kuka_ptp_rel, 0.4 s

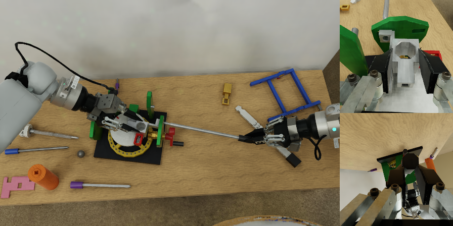R joints 4 29 -61 72 -120 -7 58, 438 -200 315, 8 85 -52, -94 24 25, 18. L joints -19 -50 70 -54 -54 -24 74, 487 114 342, -24 -80 -55, -96 29 1, 34. Camera 129 45 1214, 41 -3 -91, -6 -100 0

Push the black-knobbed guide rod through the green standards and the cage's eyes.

R: PTP_REL {A1 0.16, A2 1.13, A3 0.10, A4 0.77, A5 -0.15, A6 1.18, A7 -1.53}
R: GRIP(0.0)
L: PTP_REL {A1 -1.38, A2 -0.20, A3 3.11, A4 0.79, A5 -2.18, A6 -1.36, A7 -0.11}
L: GRIP(0.0)
